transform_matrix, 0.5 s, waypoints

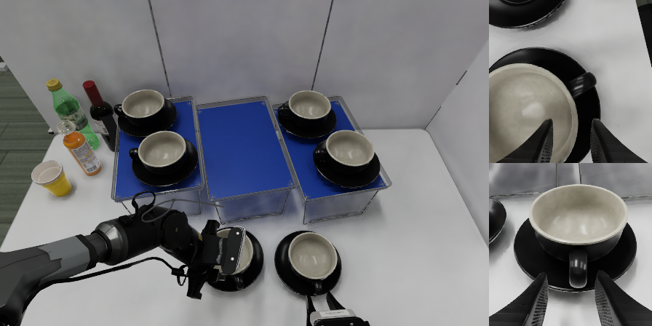R 167 -141 64, 90 10 -43, 10 -99 -2, 36. L 222 60 95, 2 -36 -93, -97 20 -10, 29. Camera 1 8 732, 61 0 -79, 0 -100 0
right matrix: 0.425 0.100 0.900 0.167 0.024 -0.995 0.099 -0.141 0.905 -0.021 -0.425 0.064; gripper: 0.036
left matrix: -0.225 -0.974 0.023 0.222 -0.912 0.202 -0.357 0.060 0.343 -0.101 -0.934 0.095; gripper: 0.029

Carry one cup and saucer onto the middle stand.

right matrix: 0.424 0.093 0.901 0.167 0.031 -0.996 0.088 -0.144 0.905 -0.009 -0.425 0.064
left matrix: -0.224 -0.974 0.026 0.223 -0.915 0.201 -0.351 0.062 0.337 -0.103 -0.936 0.096
